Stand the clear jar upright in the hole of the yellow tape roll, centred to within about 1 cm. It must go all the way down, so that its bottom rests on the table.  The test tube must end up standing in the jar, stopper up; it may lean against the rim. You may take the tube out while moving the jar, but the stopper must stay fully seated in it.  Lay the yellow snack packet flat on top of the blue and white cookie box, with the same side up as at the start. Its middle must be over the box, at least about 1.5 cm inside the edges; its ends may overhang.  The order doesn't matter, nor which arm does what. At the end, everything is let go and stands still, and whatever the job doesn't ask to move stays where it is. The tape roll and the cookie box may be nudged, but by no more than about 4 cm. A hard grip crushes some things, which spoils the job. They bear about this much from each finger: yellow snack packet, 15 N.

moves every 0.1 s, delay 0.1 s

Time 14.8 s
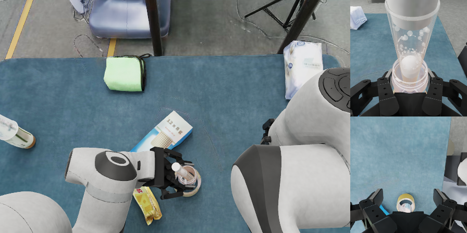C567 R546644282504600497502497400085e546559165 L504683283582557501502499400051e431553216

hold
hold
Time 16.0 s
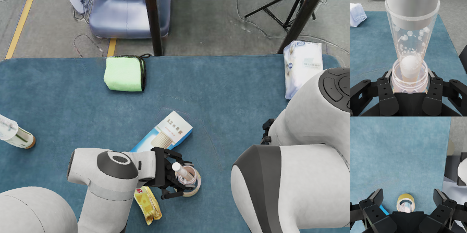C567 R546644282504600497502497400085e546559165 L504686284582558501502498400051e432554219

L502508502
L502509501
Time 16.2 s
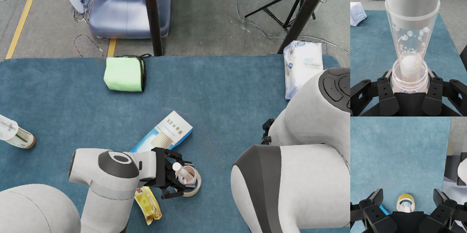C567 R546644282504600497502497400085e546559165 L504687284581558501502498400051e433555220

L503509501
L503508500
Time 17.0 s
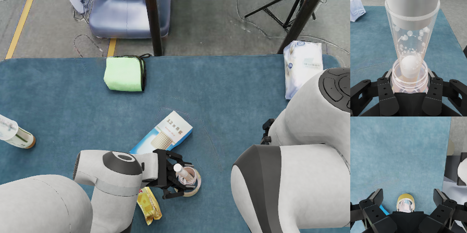C567 R546644282504600497502497400085e546559165 L504692284581559501503499400051e436556224

L501507499
L501508499
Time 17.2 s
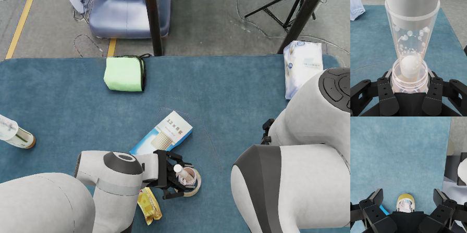C567 R546644282504600497502497400085e546559165 L504694284581559501502499400051e437557226

L501507499
L501507499
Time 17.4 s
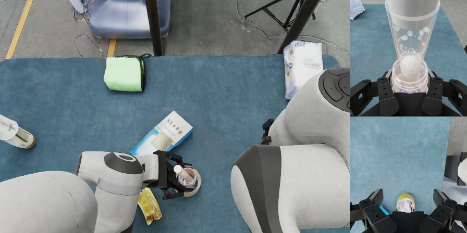C567 R546644282504600497502497400085e546559165 L504695284581559501502499400051e438558227

L500507499
L500505499
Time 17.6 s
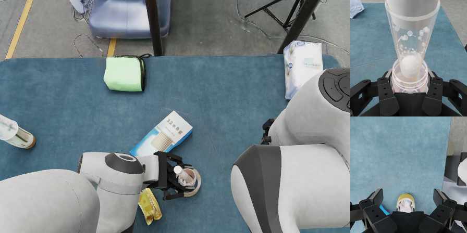C567 R546644282504600497502497400085e546559165 L504697284581559501502498400051e438558228

L500504499
L500503499
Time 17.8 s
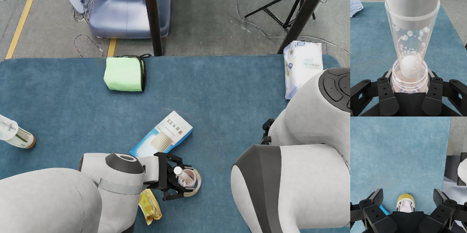C567 R546644282504600497502497400085e546559165 L504698283581559501502498400051e439559229

hold
L499502500
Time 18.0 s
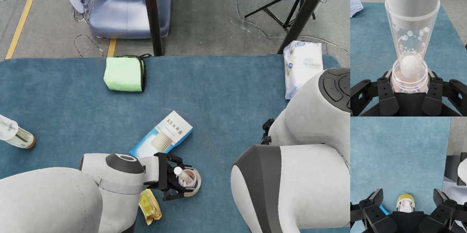C567 R546644282504600497502497400085e546559165 L504698283581559501502499400051e439559229

L499502499
L499502499
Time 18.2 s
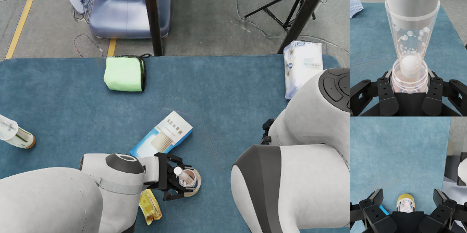C567 R546644282504600497502497400085e546559165 L504698283581559501502499400051e439559229

L499502499
L499502499
L498502500
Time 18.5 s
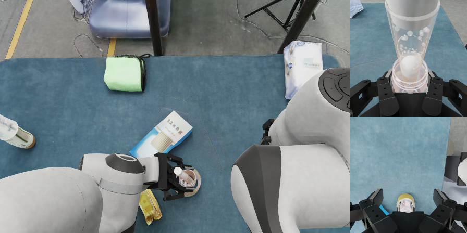C567 R546644282504600497502497400085e546559165 L504698283581558501502499400051e439559229

L498502500
L498502499
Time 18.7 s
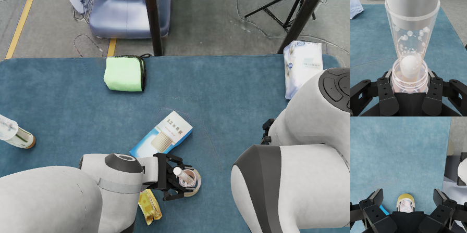C567 R546644282504600497502497400085e546559165 L504698283582558501502499400051e439559230

L499502499
L499502499
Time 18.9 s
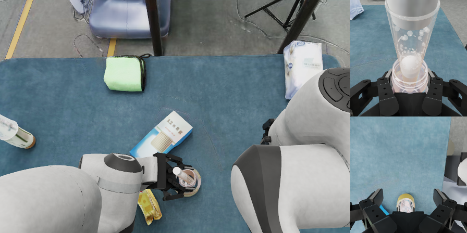C567 R546644282504600497502497400085e546559165 L504698284582557501502499400051e439559230

L499502499
L499502499500500501525
L499502499500500501525
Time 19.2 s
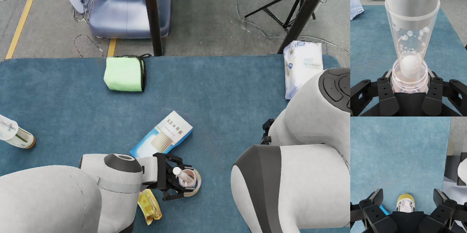C567 R546644282504600497502497400085e546559165 L504698284582557501502499400051e439559230

L499502499500500501525
L499501499500500501521
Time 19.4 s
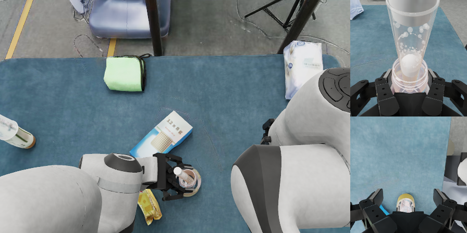C567 R546644282504600497502497400085e546559165 L504698283582557501502499400056e439559230

L500499500500500500508
L500496502
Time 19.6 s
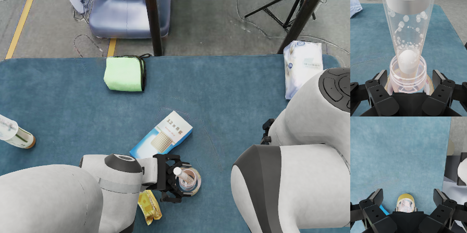C567 R546644282504600497502497400085e546559165 L504700283582558500501499400076e439559231

L501495502
L501495502
L500496502
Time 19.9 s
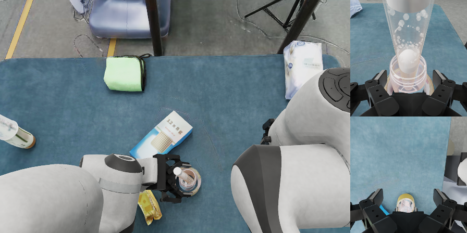C567 R546644282504600497502497400085e546559165 L504700283582558500501499400076e439560231

L500496501
L500497500
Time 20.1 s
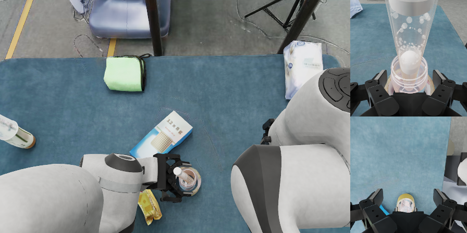C567 R546644282504600497502497400085e546559165 L504699283582557500501499400076e439560231

L500497499
L489490499500500500508
L479483498500500500508
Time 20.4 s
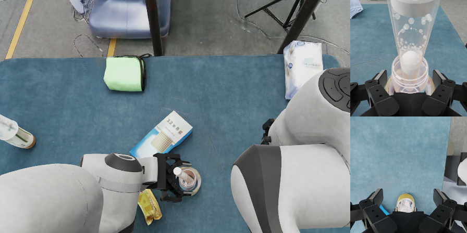C567 R546644282504600497502497400085e546559165 L504699284582557501501499400077e439559231

L461470497500500501508
L445460493
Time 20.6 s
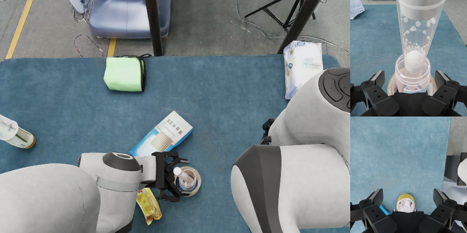C567 R546644282504600497502497400085e546559165 L502698285582558501501500400084e438559230

L441459489499505504500
L444461486499509507500
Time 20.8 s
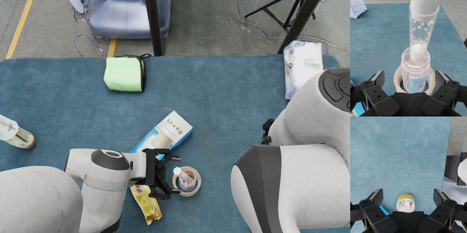C567 R546644282504600497502497400085e546559165 L494694286580559501500501400085e433556226

L461470484498509506500
L475482484498512509500
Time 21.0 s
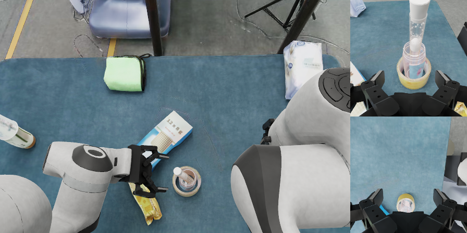C567 R546644282504600497502497400085e546559165 L487690286578562499497501400085e429554221

L484495484498516512500
L486503485499519516500
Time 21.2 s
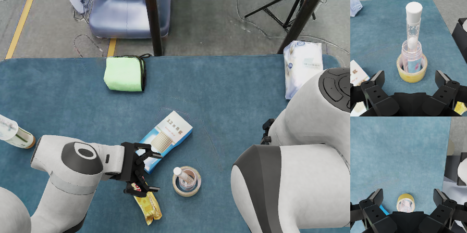C567 R546644282504600497502497400085e546559165 L481686286576565496493502400085e425553216

L485506489501520518500
L486507494503520519500
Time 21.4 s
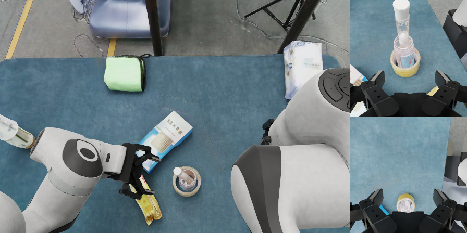C567 R546644282504600497502497400085e546559165 L478686283569572487480501402085e425552214

L486506496504520519500
L487505496505520519500
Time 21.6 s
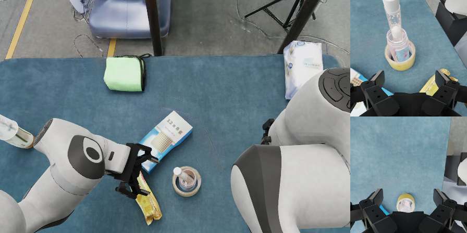C567 R546644282504600497502497400085e546559165 L476687283560578482470501405085e425552214

L486505496506520518500
L486505495507520518500
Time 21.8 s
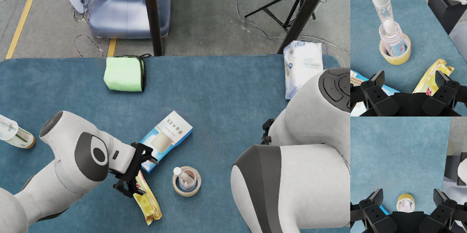C567 R546644282504600497502497400085e546559165 L473688283550584479460501409085e425552214

L486504495508520517500
L486504495509520517500
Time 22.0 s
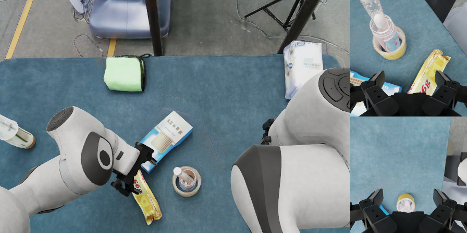C567 R546644282504600497502497400085e546559165 L471689283543587478452501412085e426552213

L486504495510520516500
L485504494511520516500
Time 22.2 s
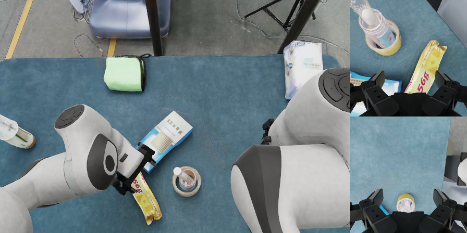C567 R546644282504600497502497400085e546559165 L469690283533592478443501418085e426552213

L484505492512520515500
L488504490509513511500
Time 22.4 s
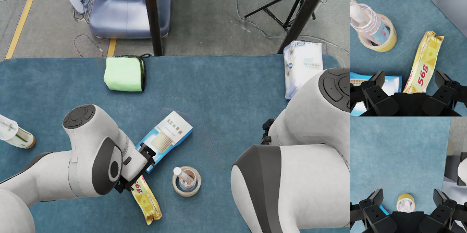C567 R546644282504600497502497400085e546559165 L467691284522596481432501426085e426552212

L488503489509512510500
L488503490509512509500
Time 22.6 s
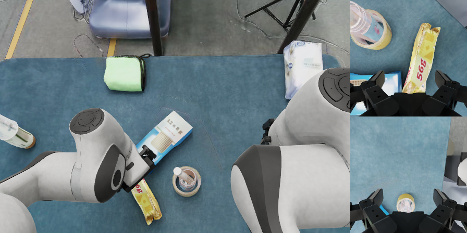C567 R546644282504600497502497400085e546559165 L465692284515598485427501432085e426552211

L487502491509512509500
L488502491509512508500
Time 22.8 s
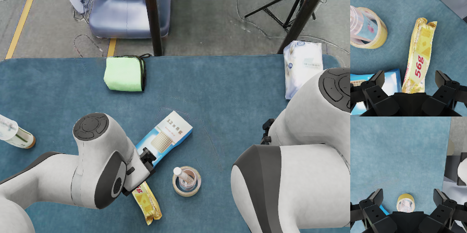C567 R546644282504600497502497400085e546559165 L464692284511599488422501437085e426552209

L487502491509512508500
L487503491510512508500
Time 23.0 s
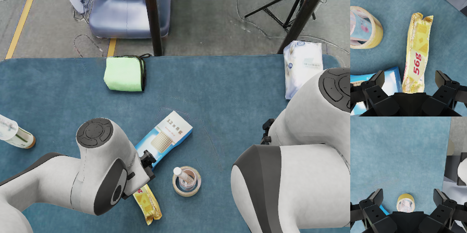C567 R546644282504600497502497400085e546559165 L462692284507599492418501442085e426552208

L489502491508509507500
L491501492505505505500
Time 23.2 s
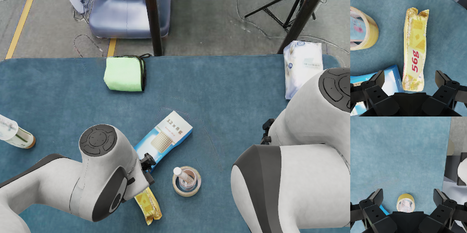C567 R546644282504600497502497400085e546559165 L461693284503600496415501448085e426551207

L493500493503502503500
L494499494
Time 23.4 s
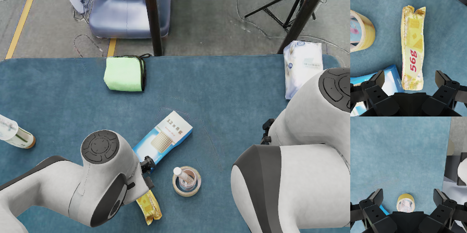C567 R546644282504600497502497400085e546559165 L461693283502600498413500450085e425551206

L494499495
L495500494
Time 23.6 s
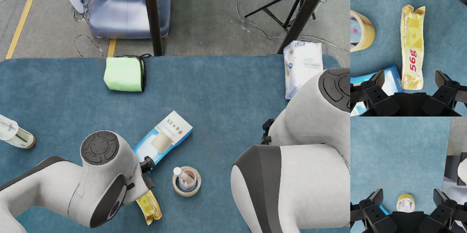C567 R546644282504600497502497400085e546559165 L460693283501600499413501450085e425551206

L496500494
L497500496
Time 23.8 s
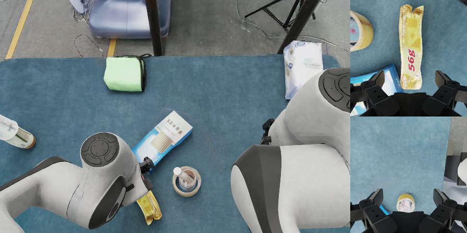C567 R546644282504600497502497400085e546559165 L460693283500600499413500451085e425551205

L499499498
hold
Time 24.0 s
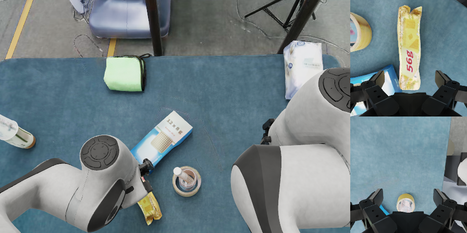C567 R546644282504600497502497400085e546559165 L459693282500600500413500450085e425551204

hold
hold
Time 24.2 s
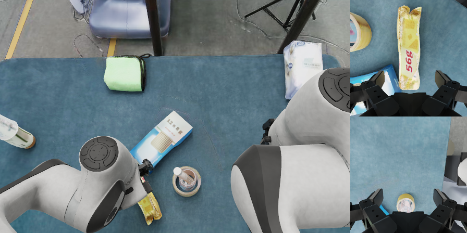C567 R546644282504600497502497400085e546559165 L459693281500600500413500450085e424551204

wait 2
L504511495
L508521489
L510535486
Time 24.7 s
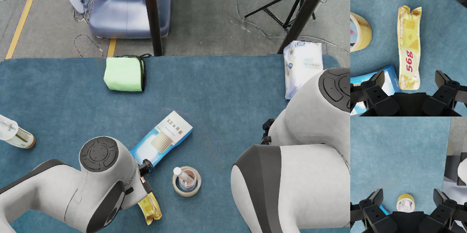C567 R546644282504600497502497400085e546559165 L460693281500600501413500450085e425551204

L511547484
L509542489
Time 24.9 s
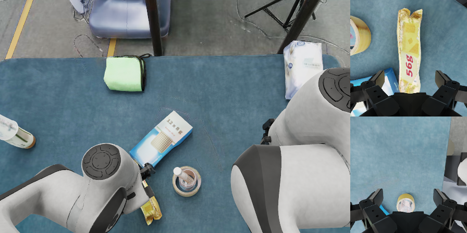C567 R546644282504600497502497400085e546559165 L460696279500600502413501450085e426551205

L507544494497499500500
L506544499
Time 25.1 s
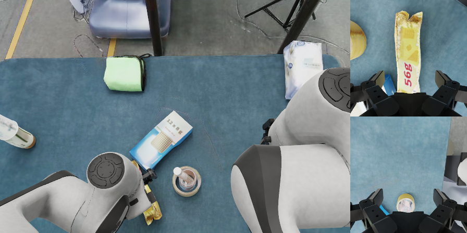C567 R546644282504600497502497400085e546559165 L461702277500600502413501450085e428552210

L505534502
L505525503
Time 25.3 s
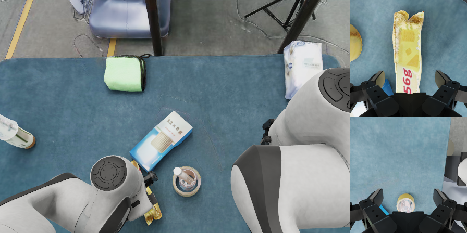C567 R546644282504600497502497400085e546559165 L461706276500600502414501450085e430553215

L504516504
L504509507
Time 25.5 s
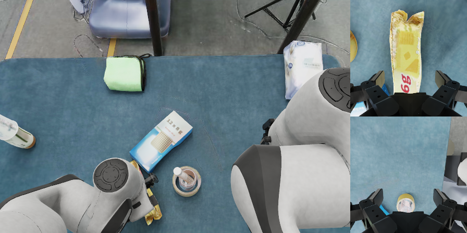C567 R546644282504600497502497400085e546559165 L461710275500600501414501450085e432554218

L504506507499500500465
L504506506499500500465
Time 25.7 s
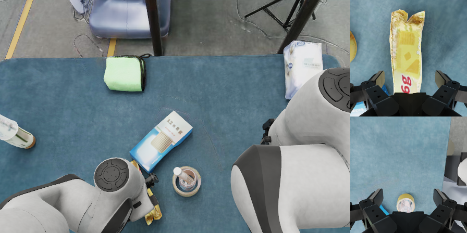C567 R546644282504600497502497400085e546559165 L462710275500600501414501450084e432554219

L503507505499500501465
L502507503499500501480
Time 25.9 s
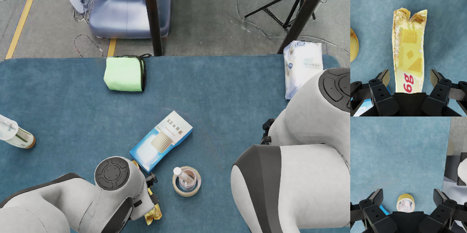C567 R546644282504600497502497400085e546559165 L462710276501600501414501450061e432554220

L501506501499500501495
L500504500
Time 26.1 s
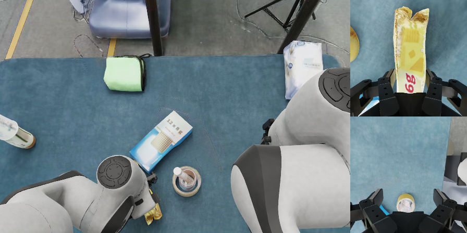C567 R546644282504600497502497400085e546559165 L463711277500600501414500450049e433555221

L500503499
L500503499
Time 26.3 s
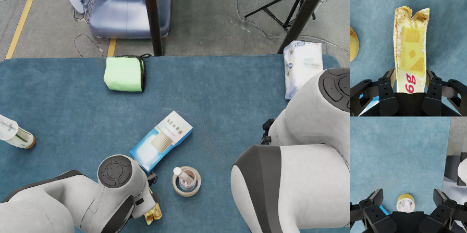C567 R546644282504600497502497400085e546559165 L463711277500600501414500450049e433555221

L500502499
L500502499
